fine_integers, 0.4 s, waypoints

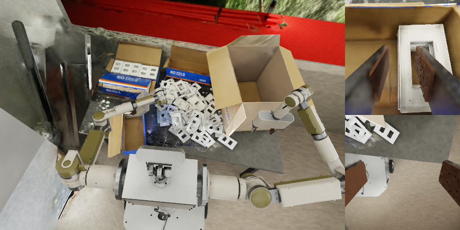R 310 -475 395, 1 -1 -100, -1 -100 1, 84. L 520 276 88, -12 62 -78, 99 16 -2, 29. Camera -148 -43 1386, 45 3 -89, 8 -100 1
30967,-47488,39476,31314,-105,151,8400,52043,27555,8757,-16569,-19398,-5714,2938

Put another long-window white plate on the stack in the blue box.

30963,-47485,39473,31313,-102,151,8400,51367,21975,13718,-20521,-17670,-5974,4531
